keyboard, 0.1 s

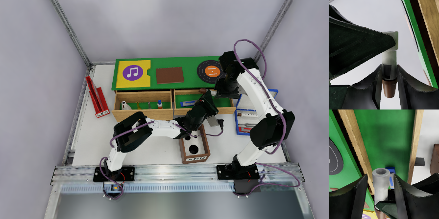R 242 746 515, 8 98 21, -10 21 -97, 42. L 195 739 507, 61 7 79, -35 92 19, 23. Camera 956, -2 87 50, 100 2 0

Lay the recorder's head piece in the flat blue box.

R> x42 L> x11
